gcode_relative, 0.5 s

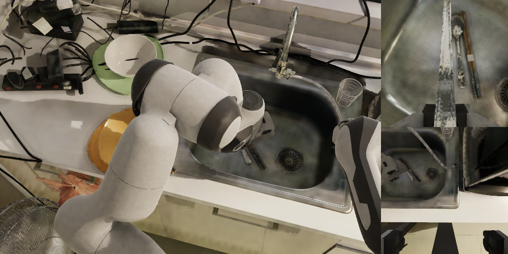R 330 -249 539, 7 1 -100, -1 -100 -2, 78. L 461 37 154, 0 0 -100, 50 -87 0, 17. Camera -144 44 1415, 44 11 -89, 25 -97 0

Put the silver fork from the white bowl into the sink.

T2 G91 G1 X11.6 Y1.1 Z-54.2 A0.0 B0.0 C0.0 S12.7
